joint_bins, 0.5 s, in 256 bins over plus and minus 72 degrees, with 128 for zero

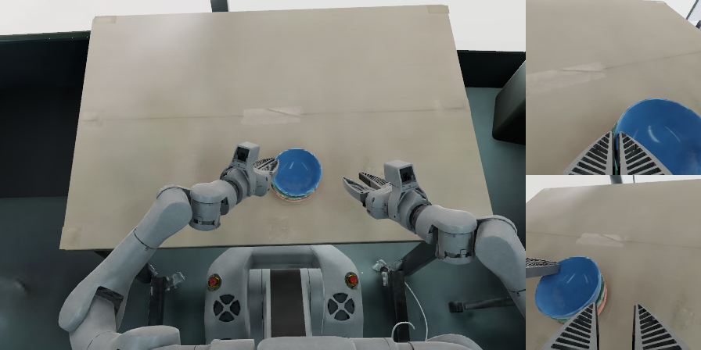R joints -94 -58 25 -144 112 -58 -40, 434 -168 178, 61 38 -69, 34 -92 -21, 39. L joints 57 44 25 -129 -94 55 46, 516 30 106, 58 -43 -69, -41 -89 21, 4. Camera 9 43 1252, 38 1 -92, -1 -100 -2

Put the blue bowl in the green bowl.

128 128 128 128 128 128 128 84 128 128 128 128 129 128 127 0
